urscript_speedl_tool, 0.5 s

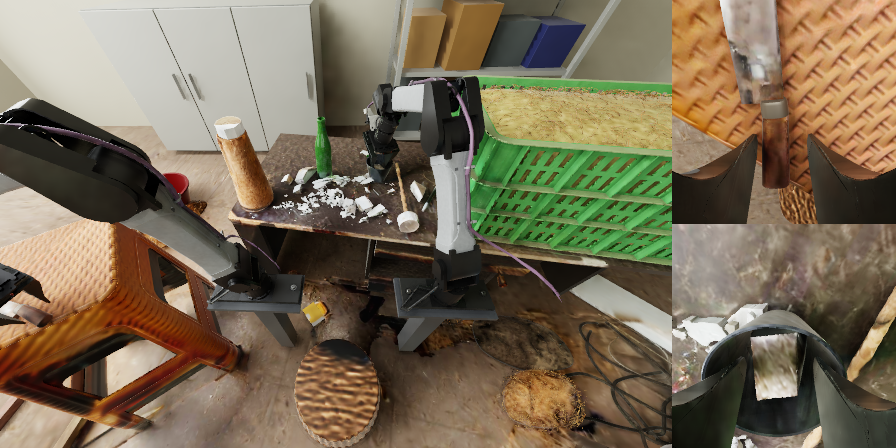R 145 499 715, -10 93 36, 96 0 28, 51. L -580 414 158, -37 92 12, 32 0 95, 38. Camera 562, -2 76 65, 100 2 0

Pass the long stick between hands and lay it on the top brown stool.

speedl(in_tool([-0.042, 0.033, -0.128, -0.11, 0.05, 0.28]), a=5) # right
rq_move(110) # right
speedl(in_tool([0.000, 0.000, 0.000, 0.00, 0.00, 0.00]), a=5) # left
rq_move(140) # left
